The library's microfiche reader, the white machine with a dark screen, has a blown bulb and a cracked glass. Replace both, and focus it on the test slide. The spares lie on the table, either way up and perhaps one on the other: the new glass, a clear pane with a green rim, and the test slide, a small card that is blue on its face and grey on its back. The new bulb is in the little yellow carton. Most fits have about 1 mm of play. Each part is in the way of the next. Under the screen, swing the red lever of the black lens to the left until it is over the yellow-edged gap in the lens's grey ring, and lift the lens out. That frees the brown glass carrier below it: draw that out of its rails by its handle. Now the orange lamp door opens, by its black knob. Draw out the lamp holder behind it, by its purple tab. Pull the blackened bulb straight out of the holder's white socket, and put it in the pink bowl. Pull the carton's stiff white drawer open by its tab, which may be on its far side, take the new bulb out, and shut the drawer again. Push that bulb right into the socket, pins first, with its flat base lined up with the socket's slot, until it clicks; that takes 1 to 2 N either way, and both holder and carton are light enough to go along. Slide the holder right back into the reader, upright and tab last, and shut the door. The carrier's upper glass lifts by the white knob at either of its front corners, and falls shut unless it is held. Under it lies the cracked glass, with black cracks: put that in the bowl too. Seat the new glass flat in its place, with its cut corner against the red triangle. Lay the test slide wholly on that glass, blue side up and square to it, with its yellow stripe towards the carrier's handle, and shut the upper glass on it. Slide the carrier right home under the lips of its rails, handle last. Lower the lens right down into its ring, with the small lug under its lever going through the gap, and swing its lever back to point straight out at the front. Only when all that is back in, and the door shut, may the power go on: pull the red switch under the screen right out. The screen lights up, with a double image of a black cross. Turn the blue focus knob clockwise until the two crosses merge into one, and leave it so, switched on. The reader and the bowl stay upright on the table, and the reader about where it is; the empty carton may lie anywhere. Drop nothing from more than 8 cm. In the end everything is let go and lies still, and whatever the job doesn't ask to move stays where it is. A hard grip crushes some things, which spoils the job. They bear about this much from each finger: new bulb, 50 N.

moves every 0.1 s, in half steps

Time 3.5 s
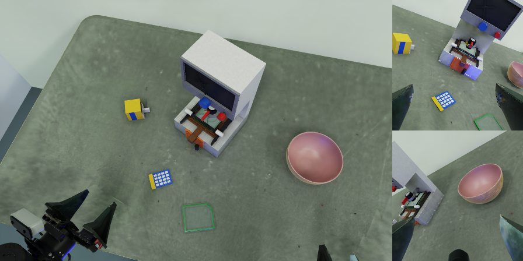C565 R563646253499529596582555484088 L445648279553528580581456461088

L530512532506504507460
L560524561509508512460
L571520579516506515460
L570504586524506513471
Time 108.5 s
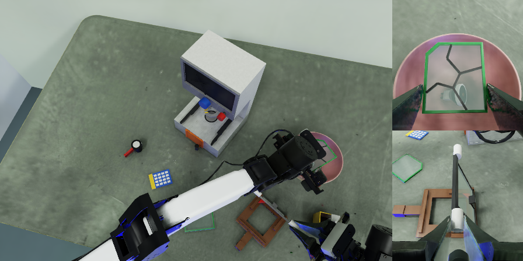C565 R552674268438558553569508572012 L572675310569563537548500412068

L500514502499500502509
L498508500500500502506
L500510498
L498510499
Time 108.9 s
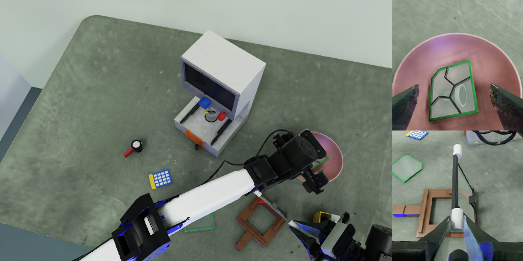C565 R552674268438558553569508572012 L572675310569563537548499412076

L498510499
L498508499
L498506500
L498506500
L500506498
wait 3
L477474491
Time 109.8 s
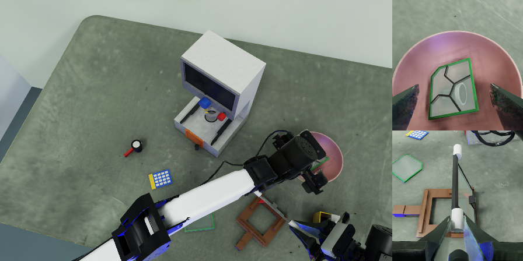C565 R552674268438558553569508572012 L571677309568564536548499412076

L454448482
L435426477500504498507
L425426471500508498507
L411448466499512502500
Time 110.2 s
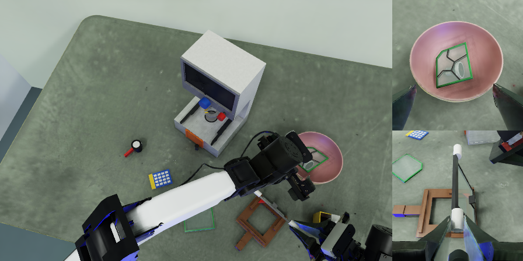C565 R552674268438558553569508572012 L557667303567567533545499411082

L405462466498514507500
L405466466498516507500
L402468462498516507500
L404492460498516507500
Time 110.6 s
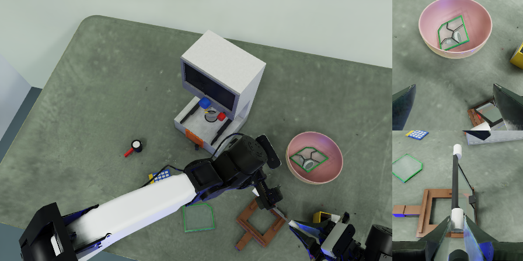C565 R552674268438558553569508572012 L537662296566571525537499407082

L407512457499516506500
L411532458500516508500
L416536461501516506500
L419536462501516504500
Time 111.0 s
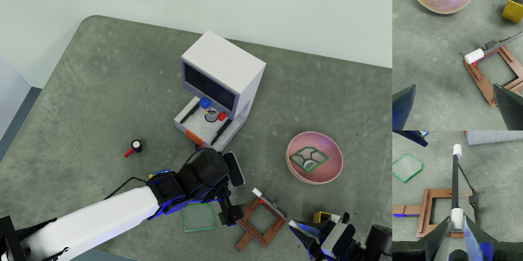C565 R552674268438558553569508572012 L519670288562576518529499404082

L418536460501516504500
L418536460501516504500
L418538460501516504500
L419538462501518504500
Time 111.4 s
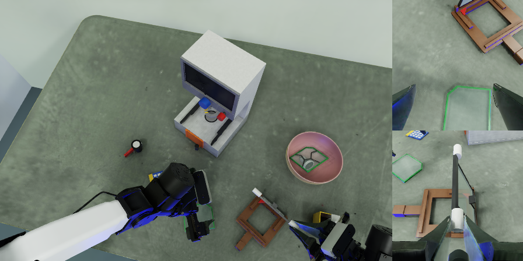C565 R552674268438558553569508572012 L501680280559580511521499402082

L419538462501518504500
L432530467501516504500
L446524472500512502500
L473508484502508500500
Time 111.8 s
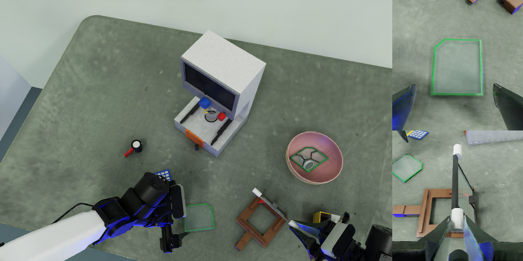C565 R552674268438558553569508572012 L488687274556583506514498401082

L492496494501506498500
L504490499
L504492499
L501492498
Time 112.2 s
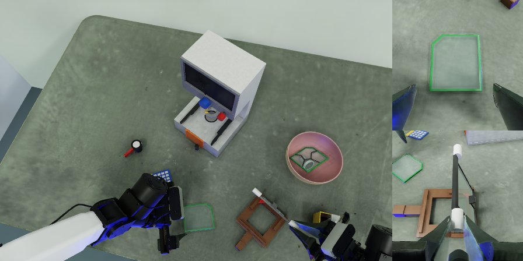C565 R552674268438558553569508572012 L487687274556583506512499401082

L501492498
L502494500
hold
hold
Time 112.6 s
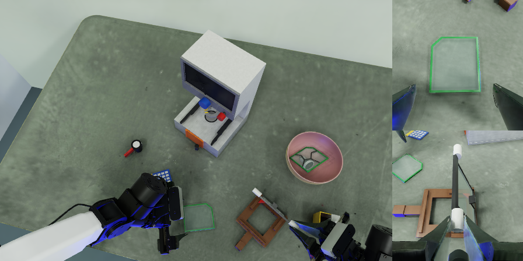C565 R552674268438558553569508572012 L487686274557582505511499401082

L511512502
L520526505
L524528506
L520522507
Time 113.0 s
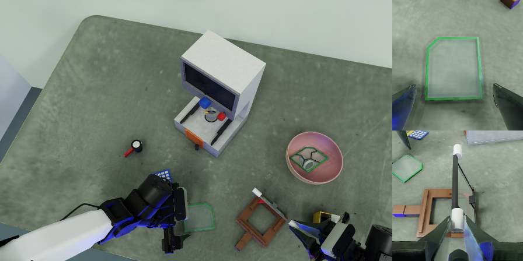C565 R552674268438558553569508572012 L490691274557582504510498401082

L518520508
L516520506
L512512505
L505504505
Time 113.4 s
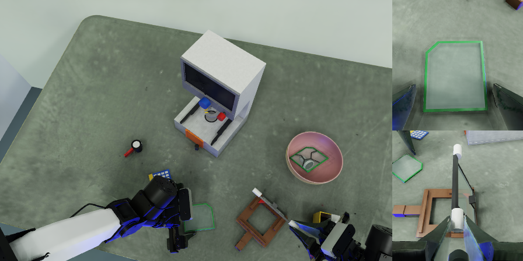C565 R552674268438558553569508572012 L492693274557582505510498401082

L503502503
hold
hold
hold
hold
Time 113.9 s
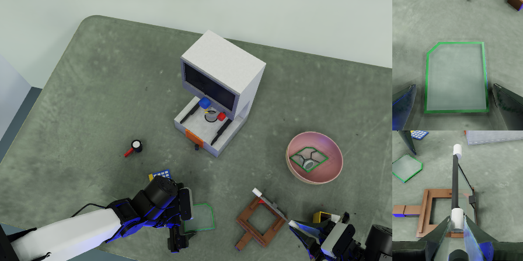C565 R552674268438558553569508572012 L493694275557582505511499401082

hold
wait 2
L498504499
L498506499
L498506499
